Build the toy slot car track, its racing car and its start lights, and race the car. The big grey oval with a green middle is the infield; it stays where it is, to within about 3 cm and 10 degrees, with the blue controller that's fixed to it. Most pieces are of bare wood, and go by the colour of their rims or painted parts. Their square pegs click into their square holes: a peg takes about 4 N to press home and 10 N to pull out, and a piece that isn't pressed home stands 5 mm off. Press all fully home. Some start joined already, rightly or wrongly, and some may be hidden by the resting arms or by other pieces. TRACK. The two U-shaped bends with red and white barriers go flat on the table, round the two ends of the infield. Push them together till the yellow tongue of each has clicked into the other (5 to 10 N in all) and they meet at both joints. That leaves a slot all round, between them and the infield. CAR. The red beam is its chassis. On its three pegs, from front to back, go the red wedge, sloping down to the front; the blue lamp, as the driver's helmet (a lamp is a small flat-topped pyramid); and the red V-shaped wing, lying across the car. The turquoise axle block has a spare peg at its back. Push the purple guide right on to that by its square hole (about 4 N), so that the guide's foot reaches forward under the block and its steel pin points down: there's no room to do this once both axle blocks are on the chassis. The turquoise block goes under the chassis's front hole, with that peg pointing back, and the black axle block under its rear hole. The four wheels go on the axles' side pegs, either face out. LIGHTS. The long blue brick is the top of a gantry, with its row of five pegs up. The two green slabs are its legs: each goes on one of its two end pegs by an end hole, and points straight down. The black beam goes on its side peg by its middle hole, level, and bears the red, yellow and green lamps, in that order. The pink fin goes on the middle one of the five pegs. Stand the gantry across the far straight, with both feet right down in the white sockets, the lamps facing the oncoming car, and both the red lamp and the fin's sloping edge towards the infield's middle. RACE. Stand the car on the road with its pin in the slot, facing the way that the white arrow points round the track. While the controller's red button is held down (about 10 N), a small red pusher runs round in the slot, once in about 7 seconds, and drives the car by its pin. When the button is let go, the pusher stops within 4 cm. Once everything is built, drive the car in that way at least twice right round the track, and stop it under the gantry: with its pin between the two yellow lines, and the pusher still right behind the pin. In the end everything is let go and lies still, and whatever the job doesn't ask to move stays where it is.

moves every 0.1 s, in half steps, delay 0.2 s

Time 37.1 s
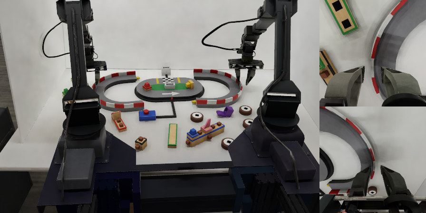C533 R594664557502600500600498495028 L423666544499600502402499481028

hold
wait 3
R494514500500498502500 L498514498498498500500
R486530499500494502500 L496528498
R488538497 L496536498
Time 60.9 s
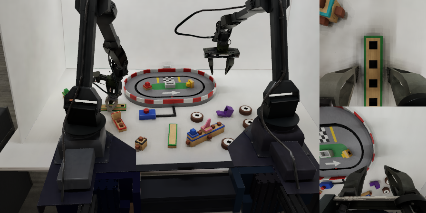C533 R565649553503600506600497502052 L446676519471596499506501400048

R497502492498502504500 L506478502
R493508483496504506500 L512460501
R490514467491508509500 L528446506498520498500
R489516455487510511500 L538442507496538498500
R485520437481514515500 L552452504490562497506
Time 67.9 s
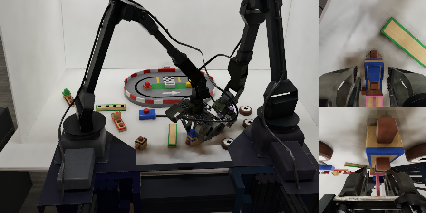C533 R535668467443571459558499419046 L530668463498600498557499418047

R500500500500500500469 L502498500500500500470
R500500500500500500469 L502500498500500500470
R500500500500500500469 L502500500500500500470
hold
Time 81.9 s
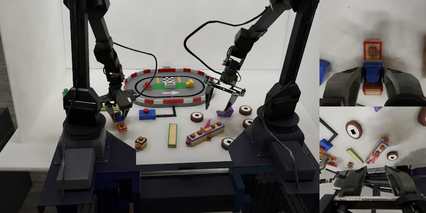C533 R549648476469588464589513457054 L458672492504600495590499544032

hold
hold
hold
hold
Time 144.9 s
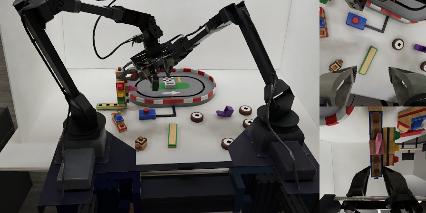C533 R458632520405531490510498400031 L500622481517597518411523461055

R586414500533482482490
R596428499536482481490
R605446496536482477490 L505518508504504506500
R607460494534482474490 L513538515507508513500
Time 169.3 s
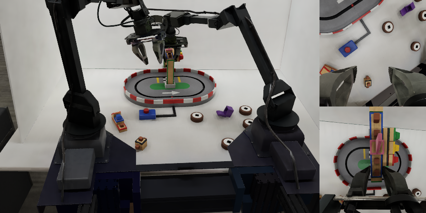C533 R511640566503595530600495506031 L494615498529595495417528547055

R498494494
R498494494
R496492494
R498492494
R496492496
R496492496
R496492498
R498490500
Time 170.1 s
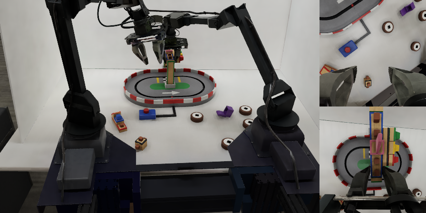C533 R511641565504595530600494506031 L494615498529595495417528547055

R500494500
R498496498
R500502502
R501508508
R501512508
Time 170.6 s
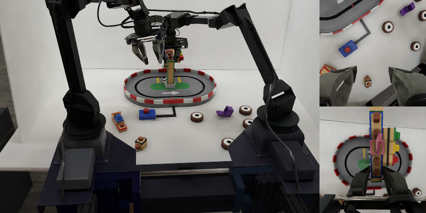C533 R511641565504596529600494506031 L494615498529595495417528547055

R501516508
R502520506
R502522506
R502524504
R502522504
R504522504
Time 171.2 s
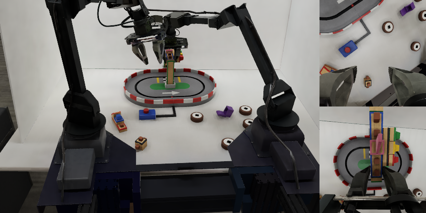C533 R511641566503595530600495506031 L494615498529595495417528547055

R502522504
R502520504
R502522504
R504522504
R504516504
R502514502
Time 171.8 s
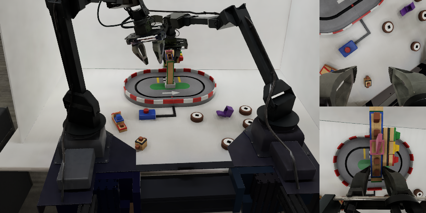C533 R511642566503595530600495506031 L494615498529595495417528547055

R504512500
R502512500
R504510502
R502506500
R500500498
R500502500500500500518
R500502500500500500518
R500502500500500500515
hold
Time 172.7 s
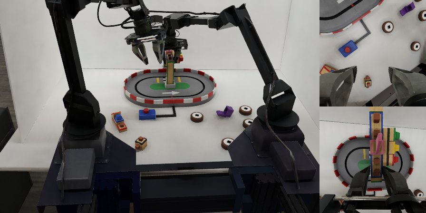C533 R511642566503595530600495506045 L494615498529595495417528547055

hold
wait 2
R500484494
R501466486
R499442480
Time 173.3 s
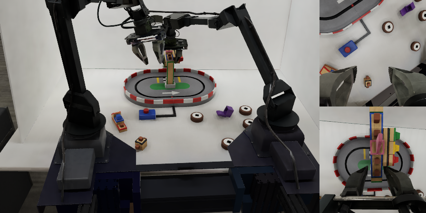C533 R511642566503595530600495506047 L494615498529595495417528547055

R498418476
R526424470499516508500
R559446462493534514500
R596482453489554517500
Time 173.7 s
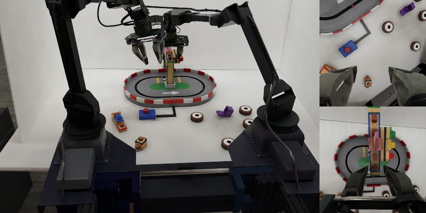C533 R512636563504596528600495504047 L494615498529595495417528547055

R620506451484566521500
R625522441484572521500
R621530431485572519500
R610534418485570517500
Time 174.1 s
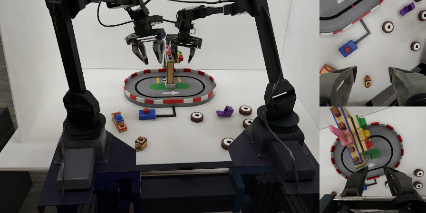C533 R527636553502598519596503471047 L494615498529595495417528547055

R603536413485570515500
R597540407485568513500
R595542401485568511500
R588544394485568511500
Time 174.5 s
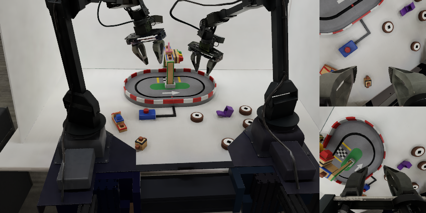C533 R546643539499600509573507432047 L494615498529595495417528547055

R584548390485568509500
R570550395485562507500
R561552400486556505500
R544550419490544503500
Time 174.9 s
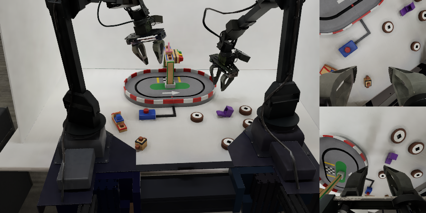C533 R563652519494600501533503406047 L494615498529595495417528547055

R533552434490534501500
R517546457494518502500
R508544475494508500500
R505532482494504500500
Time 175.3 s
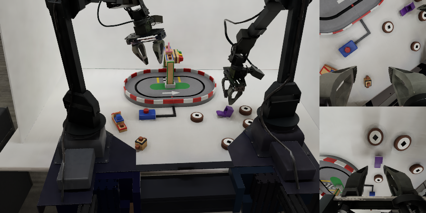C533 R568658510492600499513500401047 L494615498529595495417528547055

R503522484494502500500
R503514484494502500500
R505512486494500498500
R505512486494500498500
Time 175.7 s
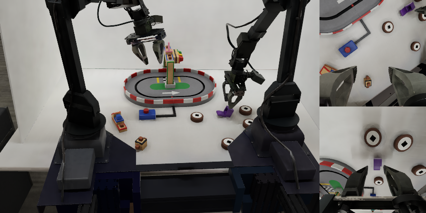C533 R568661509492600500510501401047 L494615498529595495417528547055

R505512484494500498500
R503510488
R502506494
R502502496
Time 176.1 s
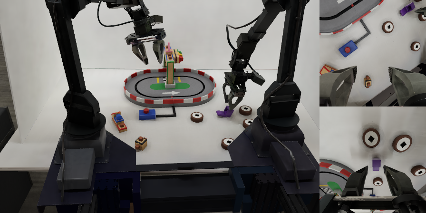C533 R568662508492600498510499401047 L494615498529595495417528547055

hold
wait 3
R498516500
R496534500498500502500
R494540500
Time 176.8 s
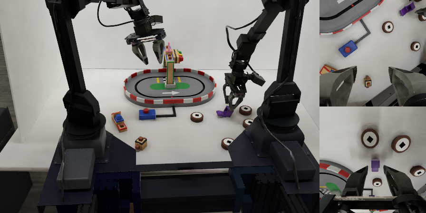C533 R569663507493600497510498401047 L494615498529595495417528547055

R494538500
R496522502
R498510504
hold
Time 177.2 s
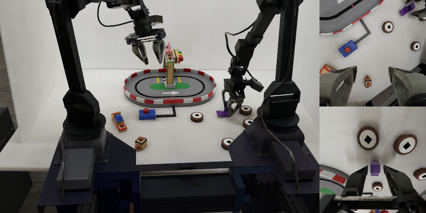C533 R568669507492600496509497400047 L494615498529595495417528547055

hold
hold
hold
R498498502502498500460
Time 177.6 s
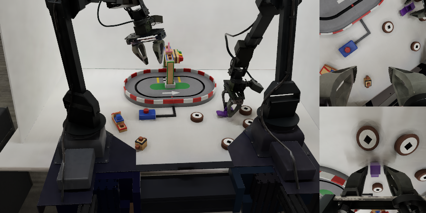C533 R568670507492600496509497400047 L494615498529595495417528547055

R498500502502498500460
R500500500500498500466
R500498502500498500473
R500500500500500500473
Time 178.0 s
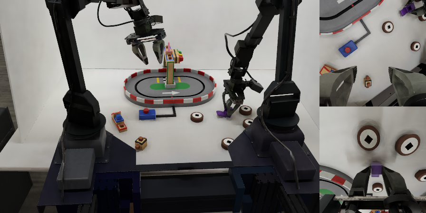C533 R568670507492600497510497401028 L494615498529595495416528547055

R500498502500500500473
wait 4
R500480502
R500462498
R491448511504480500490
R482444523506460502490
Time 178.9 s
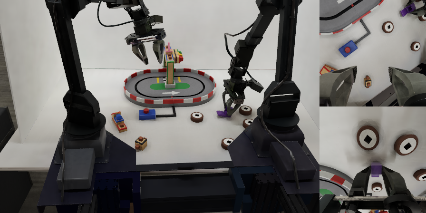C533 R568669507492600496511497401028 L494615498529595495416528547055

R467452536510432505490
R459460543512418505490
R454468547512412505490
R454474547512410505490
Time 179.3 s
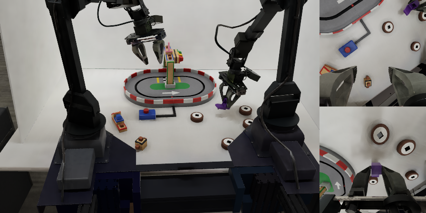C533 R565661510492600496540500408028 L494615498529595495416528547055

R452480547514410505490
R451482543514412507490
R449484542514410507490
R447484540514412507490
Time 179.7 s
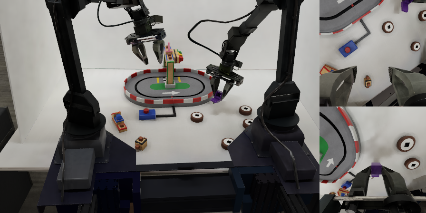C533 R558657517490599498584507446028 L494615498529595495416528547055

R445486540516412505490
R445486540516410505490
R443486538518410507490
R443486536518412507490
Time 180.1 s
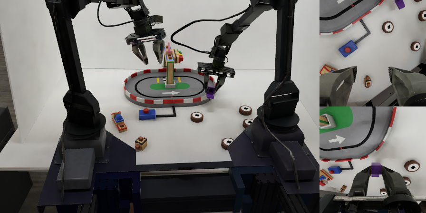C533 R551655524487599499599513501028 L494615498529595495416528547055

R441488536518412507490
R439486536518410507490
R437488534519410509490
R438490530519412509490
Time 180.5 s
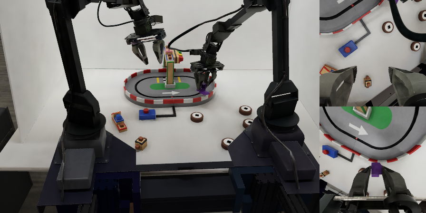C533 R542654529483599500581514557028 L494615498529595495416528547055

R436492529519414509490
R436492527521414510490
R440496522519424509490
R444498520517432509490
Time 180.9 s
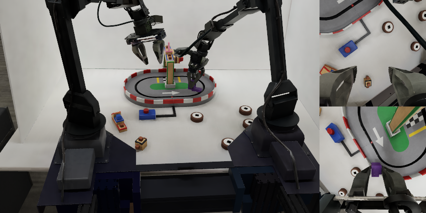C533 R533654534479598499536508593028 L494615498529595495416528547055

R455510515514450507490
R463518513510464507490
R475522510506482504490
R483522509504494504490
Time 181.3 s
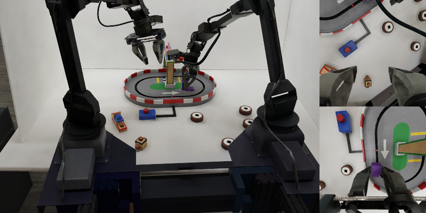C533 R526656537475597498496501600028 L494615498529595495416528547055

R485508507504498504490
R486500505
R490492505
R490492503
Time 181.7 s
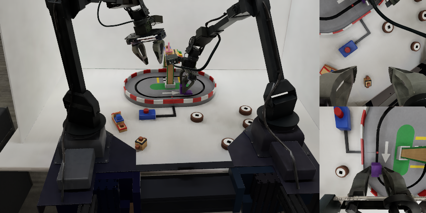C533 R524661537475597498490500600028 L494615498529595495416528547055

R490492505
R490490503
R490492503
R492492503
R496494502
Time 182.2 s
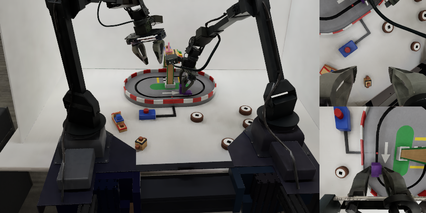C533 R524661537474597498491500600028 L494615498529595495416528547055

R498494502
R500496502
R500496502
R500496504
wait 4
R498504502504500500490
R494506502506500502490
R494508500
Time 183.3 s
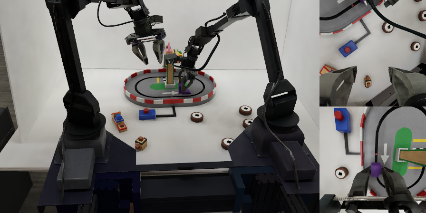C533 R523660538473596499490498600027 L494615498529595495416528547055

R497510492
R501508492
R503508490
R503510490
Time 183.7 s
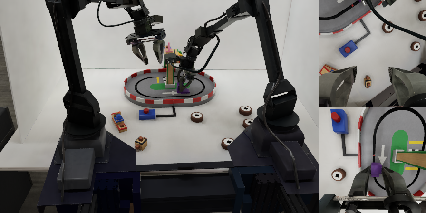C533 R521660539472596502491495599027 L494615498529595495416528547055

R503512490
R503514490
R503518490
R503520490
R505524488
R505524488
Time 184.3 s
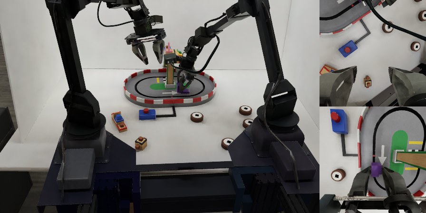C533 R521660540471596503491494599027 L494615498529595495416528547055

R505526488
R507524490
R505524490
R505524490
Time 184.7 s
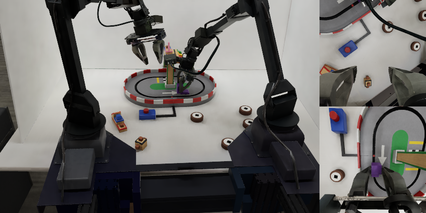C533 R521661540471596503490494599027 L494615498529595495416528547055

R505524490
R505524490
R505522490
R505520490
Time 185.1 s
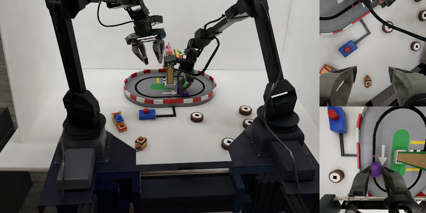C533 R521662540471596503490494599027 L494615498529595495416528547055

R505520490
R505520488
R505518490
R505520488
R507518490
R505518490
R502500494498500500490
R500484500500500500490
R504478498
R506476496496500500490
R508482495
R508490495496502500490
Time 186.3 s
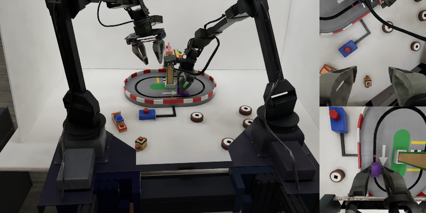C533 R521662539471596502490495599027 L494615498529595495416528547055

R506496498
R506502500
R506504500
R506508500
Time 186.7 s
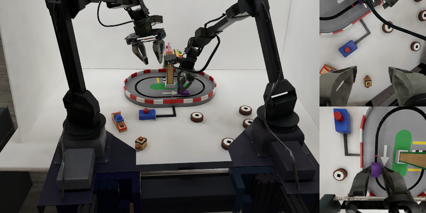C533 R522661538472596500489497599027 L494615498529595495416528547055

R506508498
R508508499
R508508497
R508508499
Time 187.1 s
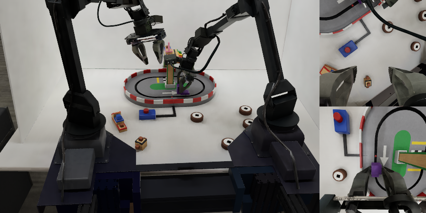C533 R521661538471596500490496599027 L494615498529595495416528547055

R508508497
R508506499
R506508498
R506504498
R502504498
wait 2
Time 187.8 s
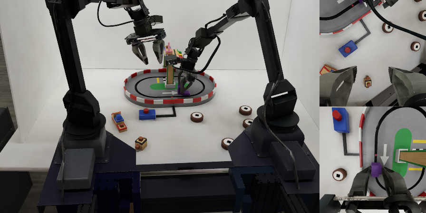C533 R522662538471596500490497600027 L494615498529595495416528547055

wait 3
R500502500
R500504498
R500506498
R500506500
R502508500
R502508498
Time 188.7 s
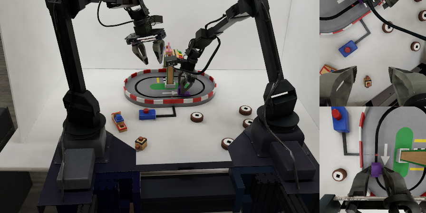C533 R522663538472596500491497600027 L494615498529595495416528547055

R500508500
R500508498
R500510496
R500506500
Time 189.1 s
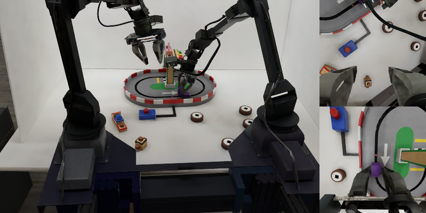C533 R522664538471596500491497600027 L494615498529595495416528547055

R500508498
R502506500
R500506498
R500506498
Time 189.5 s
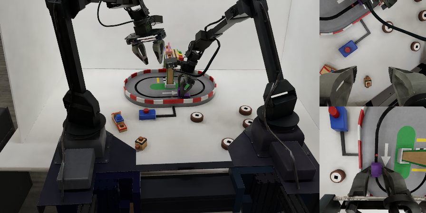C533 R522665538471596500491497600027 L494615498529595495416528547055

R500506498
R500506498
R500506498
R502504500
hold
R500504498
R502504498
R502504498500500498518 L500502500500500500510
R500504500500500498518 L500500498500500500510
R502504498500500498515 L500500500502500500506
hold
R500496500
R500496502
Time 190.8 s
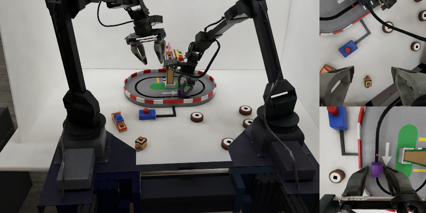C533 R523666538472596500490497599043 L494615498529595495416528547064

R500494502
R502480502 L487510509502496502500
R508460505 L473520516502494504500
R512442505 L446538532501490508500
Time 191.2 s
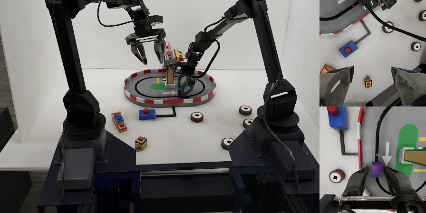C533 R523666537472596500491498600043 L494615498529596496416528547065

R516430507 L421554544503486510500
R544444499494512494500 L398568547503482512500
R573460491485524483500 L388574544503482514500
R601482485478538472523 L381576533503482516500
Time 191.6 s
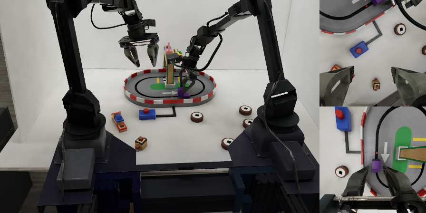C533 R525658537473596499491499600043 L485621504525597500413523543065

R618498477474544466523 L378578525503484516500
R626506471475546460514 L375576513501486516500
R627508467477548456500 L373578503499486516500
R623508463481546455500 L374576489499486516500
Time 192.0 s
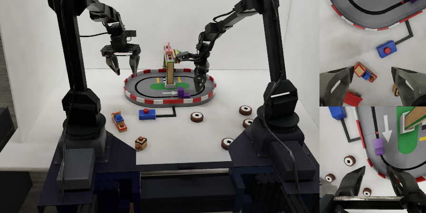C533 R543657534489599489517512598065 L465634510516599504407513535065

R621510461483546453500 L375578479499488516500
R617508458485544453500 L382574467497490514500
R615510456487544453500 L385576457497492512500
R604514455489538457500 L399572453495494510500
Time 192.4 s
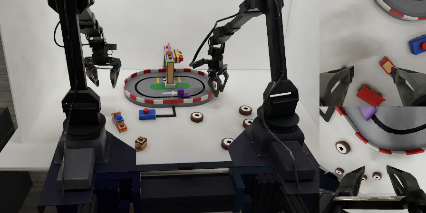C533 R567659526514596476554513583066 L441648507505600506404503527065

R591518459491532461500 L413570450495494508500
R569526463492520471500 L437564459496494506500
R555532466493512479500 L454562465496496504500
R532532476497506490500 L478552476
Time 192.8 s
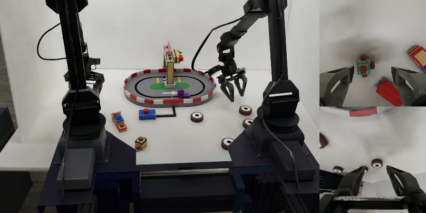C533 R582661520529590468572502569066 L427658501500600505403499524065

R521530482 L487542485
R513520489 L495528492
R507512490 L496516494
R504506494 L497508490
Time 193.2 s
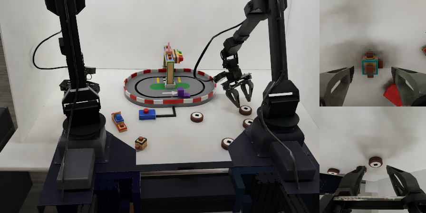C533 R587666516532588465575498566066 L423666499498600504403497523065

R504506494 L497506492
R504506494 L497506492
R504506496 L494506494
R502504496 L496504494
L498504494
